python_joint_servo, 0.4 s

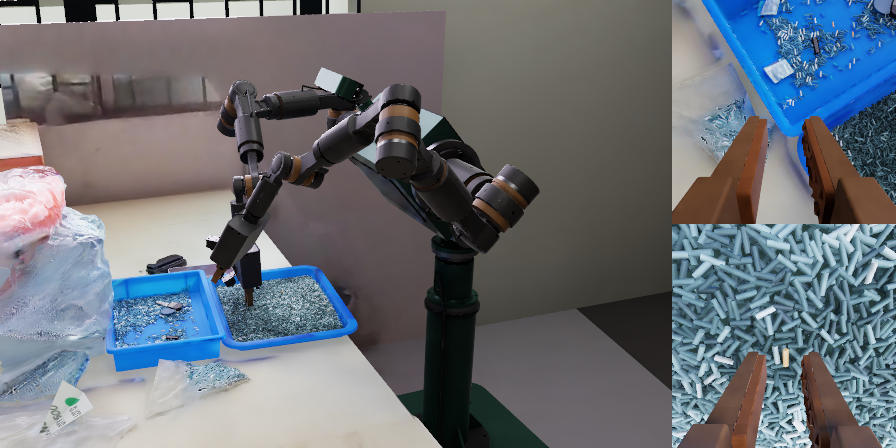R joints 42 106 145 68 110 -58 -99, 547 -16 43, -5 1 -100, -6 -100 0, 14. L joints -86 71 42 -114 -98 35 -50, 657 164 196, 41 -28 -87, -61 -80 -3, 14. Base. Head 0 62. Camera 982 1605 840, -35 -87 -34, -93 38 0
right.servo_j([0.726, 1.857, 2.525, 1.187, 1.917, -1.014, -1.731])
right.gripper.move(0.014)
left.servo_j([-1.495, 1.238, 0.740, -1.987, -1.710, 0.603, -0.867])
left.gripper.move(0.014)
base.move(0.000, 0.000, 0.000)
head.move(-0.001, 1.083)

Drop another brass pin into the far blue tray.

right.servo_j([0.720, 1.857, 2.520, 1.187, 1.913, -1.010, -1.736])
